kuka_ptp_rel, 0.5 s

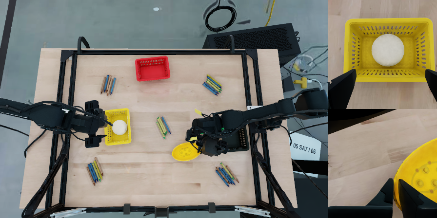R joints 8 88 39 -14 -32 -59, -132 -169 64, -58 29 -76, 31 94 12, 6. L joints -12 59 41 -49 -8 -17, -25 238 127, 5 -40 -91, -99 -11 0, 80. Camera -141 -6 983, 21 -1 -98, -1 -100 1

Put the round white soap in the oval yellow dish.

R: PTP_REL {A1 4.28, A2 6.11, A3 13.86, A4 5.44, A5 20.63, A6 33.19}
R: GRIP(0.0)
L: PTP_REL {A1 1.67, A2 10.52, A3 -8.52, A4 19.26, A5 0.38, A6 1.32}
